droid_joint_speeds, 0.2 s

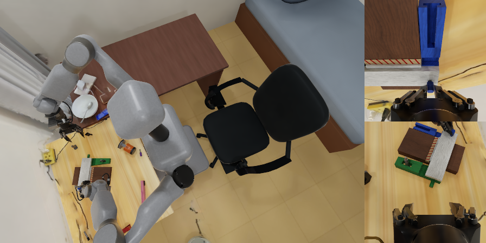R joints -90 -52 33 96 71 5 -52, 469 -267 132, 10 38 -92, 99 -6 8, 73. L joints 124 70 -70 -106 42 6 28, 580 -5 38, 63 -30 -72, 43 90 0, 14. Camera -7 210 1188, -13 -28 -95, -90 43 0

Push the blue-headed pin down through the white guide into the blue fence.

[0.00, 0.00, 0.00, 0.00, 0.00, 0.00, 0.00, 0.16, 0.05, -0.03, -0.04, 0.02, 0.04, -0.02, 0.02, 1.00]
